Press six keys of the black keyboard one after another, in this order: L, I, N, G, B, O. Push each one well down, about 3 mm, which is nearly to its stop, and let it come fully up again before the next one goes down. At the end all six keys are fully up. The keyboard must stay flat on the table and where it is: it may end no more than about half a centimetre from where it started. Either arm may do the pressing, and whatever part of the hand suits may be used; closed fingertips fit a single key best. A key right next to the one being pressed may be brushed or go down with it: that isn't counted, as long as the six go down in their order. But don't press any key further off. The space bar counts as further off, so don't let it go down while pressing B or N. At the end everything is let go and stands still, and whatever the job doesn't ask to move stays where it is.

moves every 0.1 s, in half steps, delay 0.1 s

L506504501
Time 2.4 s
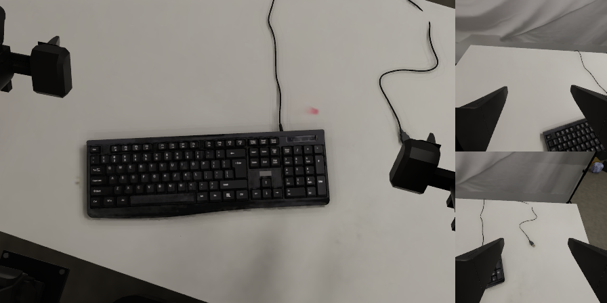C577 R578665288521565573596499473086 L431665328515563576598500480086

L518516503493500497500
L537534503486498492500
L558552501480496491500
L576568497477494491500
L588580489473492491500
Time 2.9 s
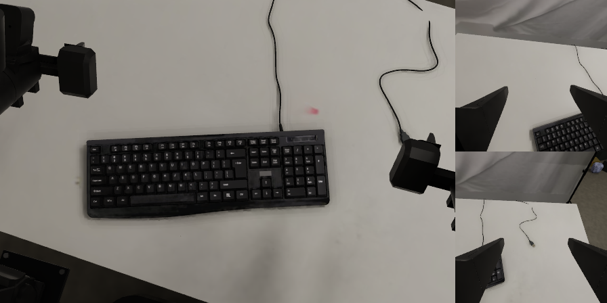C577 R578665288521565573596499473086 L440673328517570569598494482086

L596590480470492493500
L600596467470490498500
L600602453472490501500
L597602441474488504500
L589598432478488507500
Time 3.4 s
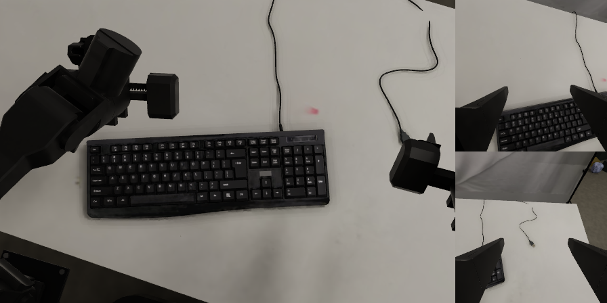C577 R578665288521565573596499473086 L465697320514585551599488492086

L580592428483488511500
L566586425489488512500
L556576427493490511500
L543566433496492512500
L531552445498494508500
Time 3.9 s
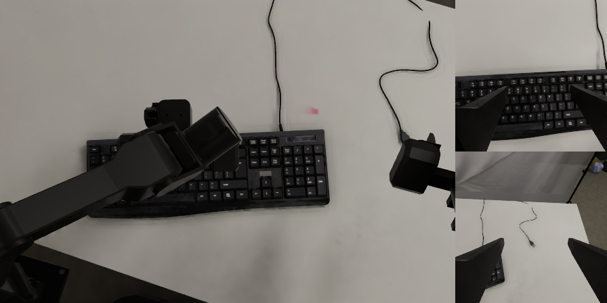C577 R578665288521565573596499473086 L482719301501591541600498502086

L521536458502496506500
L510522475
L505508492
hold
hold
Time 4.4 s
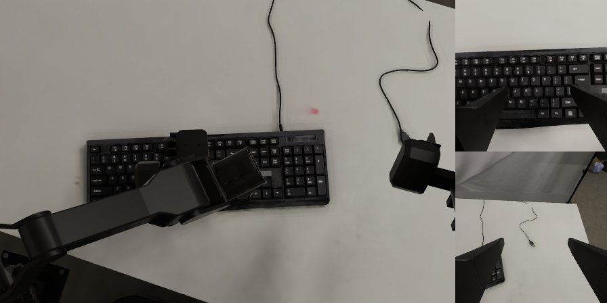C577 R578665288521565573596499473086 L486726293496591541600502505086

hold
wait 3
L499504498500498500460
L501510497500498500460
L501514494498500501460
L501514494500500500460
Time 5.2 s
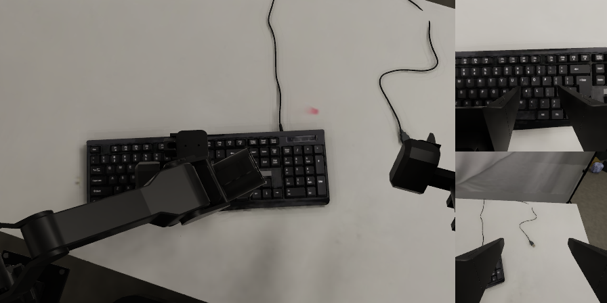C577 R578665288521565573596499473086 L486727293496591541600502505040

L501508497500500500471
L501508497500500500482
L502508499
L499510498
L499508498
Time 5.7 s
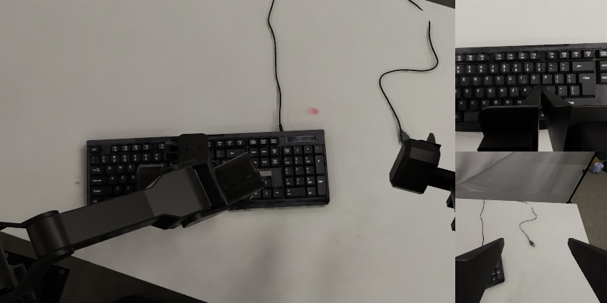C577 R578665288521565573596499473086 L486729293496591541600502505000

L500508500
L500510500
L500510500
L500508500
L500510500
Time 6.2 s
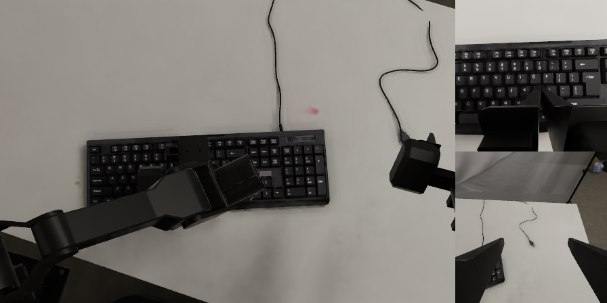C577 R578665288521565573596499473086 L486732292496591541600502505000

L502510499
L500510500
L497508499
L496506498
L496506498
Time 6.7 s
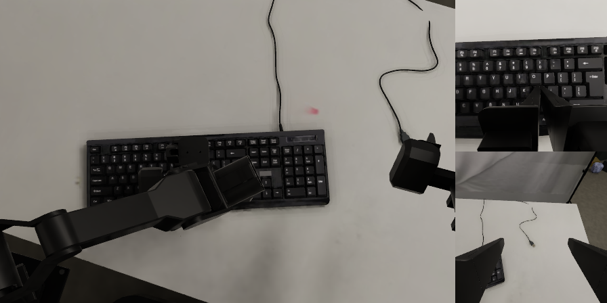C577 R578665288521565573596499473086 L486733292496591542600502505000

L499504498
L498504497
L498504497
L497504499
L497504499
L499504498
L498504497
L494484502
L490464504
L486474511
L482498516
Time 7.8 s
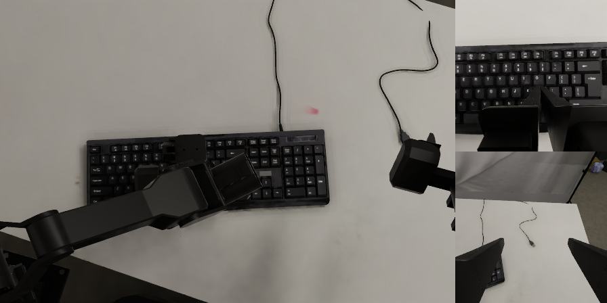C577 R578665288521565573596499473086 L484730293496591542600502505000

L480512517
L478510518
L482508513
L492512505
L498516501
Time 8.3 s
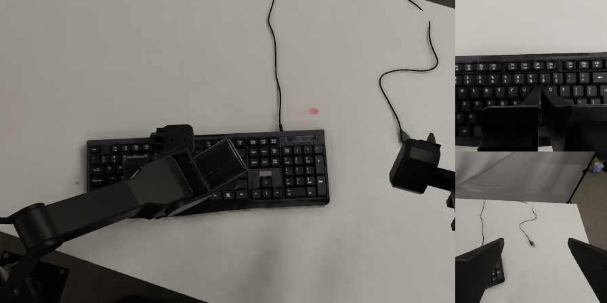C577 R578665288521565573596499473086 L480732297496591541600502505000

L501514497
L498510497
L496486493
L494466490
L494476483
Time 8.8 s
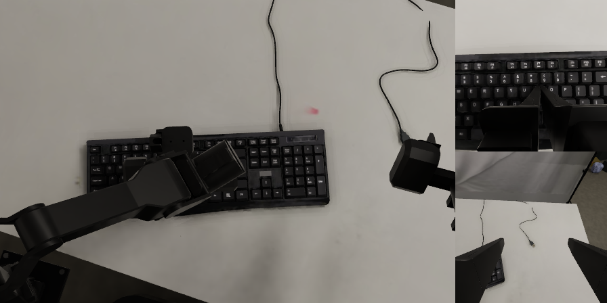C577 R578665288521565573596499473086 L479732296496591542600502505000

L491494478
L486510474
L486510474
L487508475
L487508475
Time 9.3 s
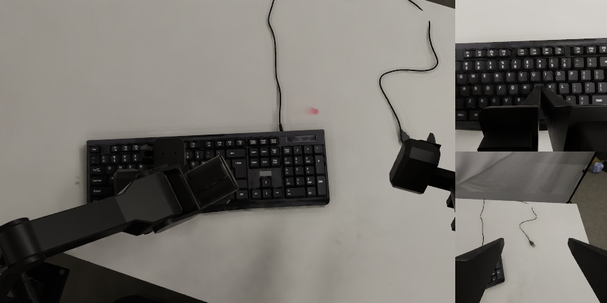C577 R578665288521565573596499473086 L476731290496591541600502505000

L488508477
L493512488
L498514497
L499512498
L498510497
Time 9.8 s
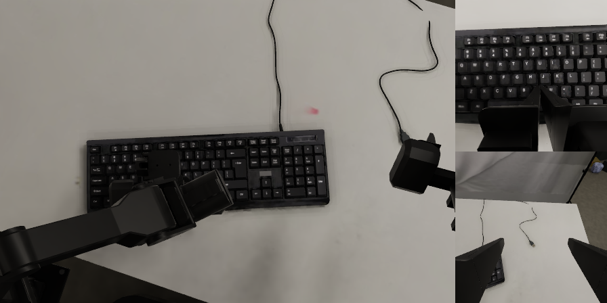C577 R578665288521565573596499473086 L474733287496591542600502505000

L494486502
L490464504
L485474510
L480496513
L476512515
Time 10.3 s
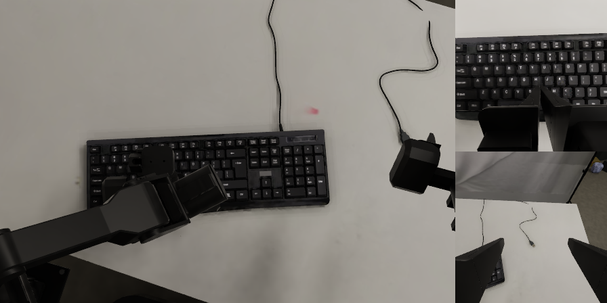C577 R578665288521565573596499473086 L472730288496591542600502505000

L476510515
L478510514
L488506510
L496508505
L500514500
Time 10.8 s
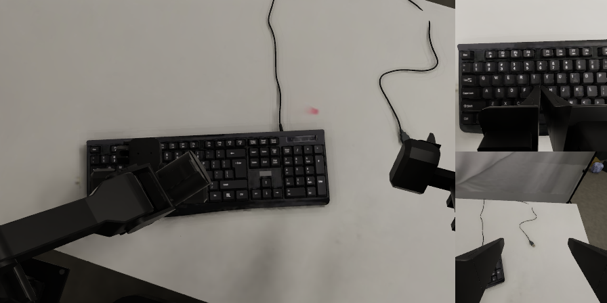C577 R578665288521565573596499473086 L467732292496591542600502505000

L498514497
L497510495
L498486494
L504464491
L509478485
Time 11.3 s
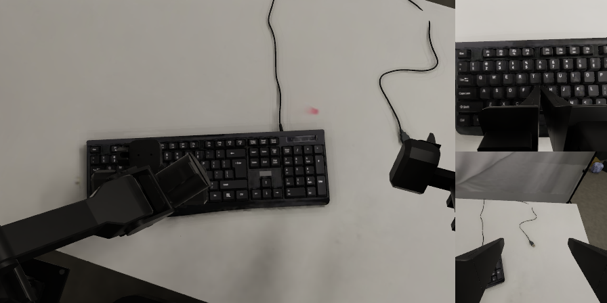C577 R578665288521565573596499473086 L467732291496591542600502505000

L512504481
L515516479
L509512485
L505512492
L502516499
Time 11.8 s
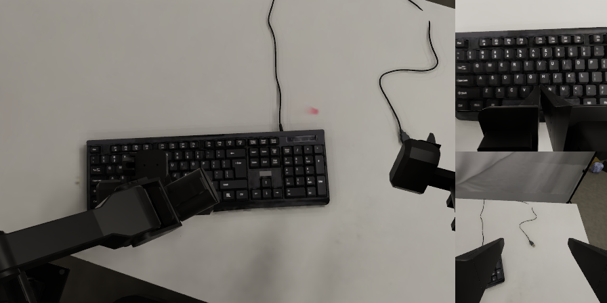C577 R578665288521565573596499473086 L470732287496591541600502505000

L497514499
L497508499
L500484500
L505464504
L518472510
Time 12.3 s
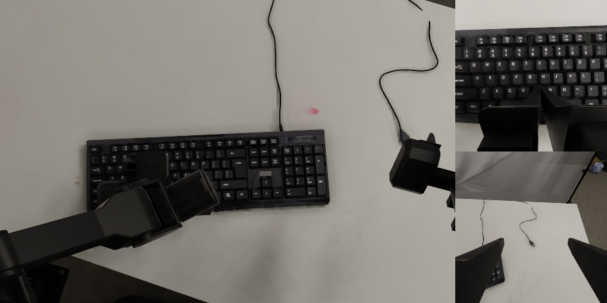C577 R578665288521565573596499473086 L470732287496591542600502505000

L520492513
L527502516
L525502517
L525504517
L524502516
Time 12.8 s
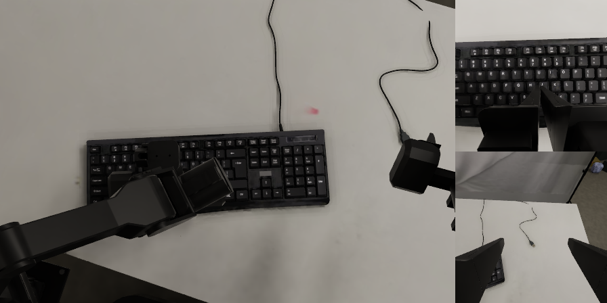C577 R578665288521565573596499473086 L475730291496591542600502505000

L524502516
L524502516
L525502517
L524502516
L524504516
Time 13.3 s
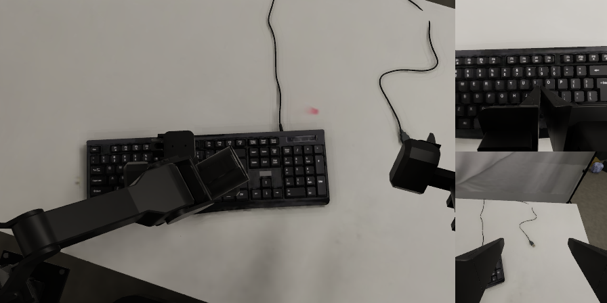C577 R578665288521565573596499473086 L481731295496591542600502505000

L524504516
L515508509
L507512503
L498514497
L496512498
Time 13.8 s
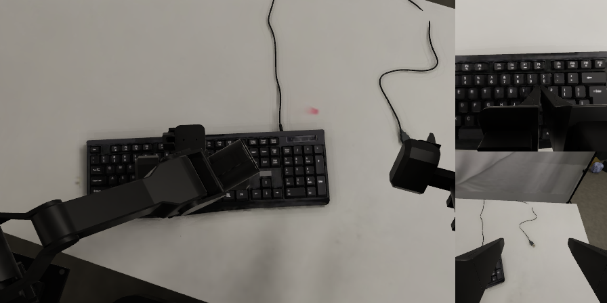C577 R578665288521565573596499473086 L484733297496591542600502505000

L496476498
L498442497
L493408493500500500540
L483390487500500500540
L478392483499500498540
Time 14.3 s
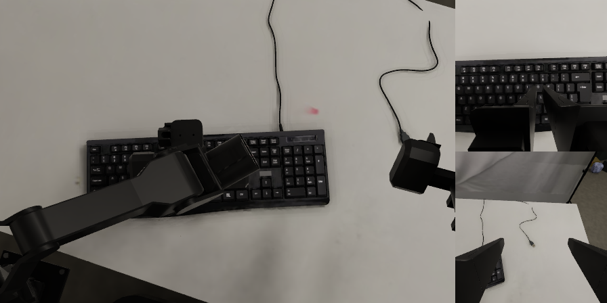C577 R578665288521565573596499473086 L483721296496591541600502505019

L473404479500500500540
L483446487500500500537
L495482496500500500526
hold
hold
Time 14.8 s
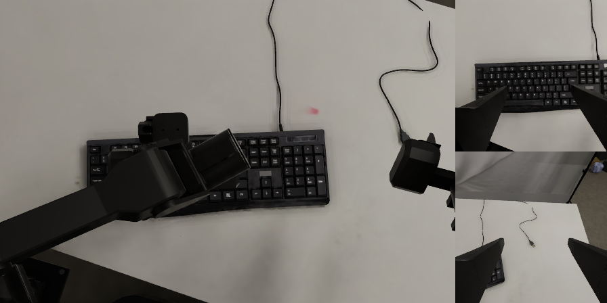C577 R578665288521565573596499473086 L480705294496591541600502505087

hold
hold
hold
hold
hold
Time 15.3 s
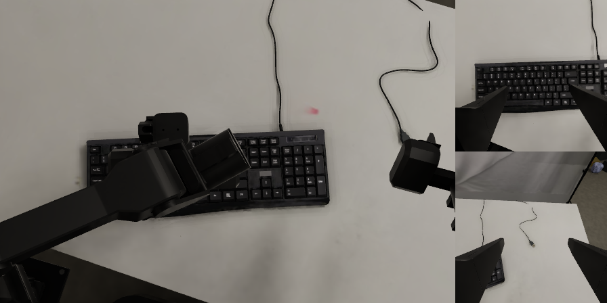C577 R578665288521565573596499473086 L480705294496591541600502505086

hold
hold
hold
hold
hold
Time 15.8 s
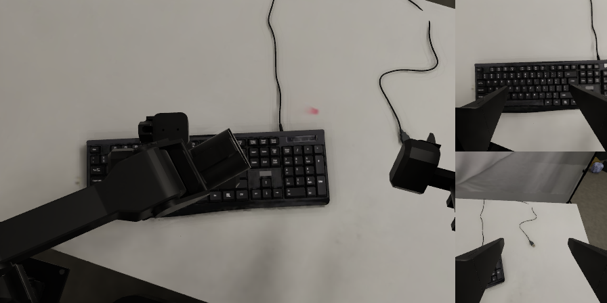C577 R578665288521565573596499473086 L480705294496591541600502505086

hold
hold
hold
hold
hold
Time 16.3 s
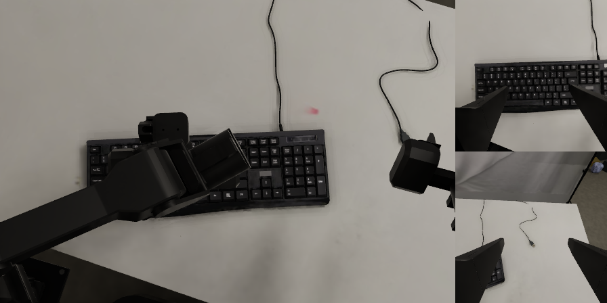C577 R578665288521565573596499473086 L480705294496591541600502505086

done
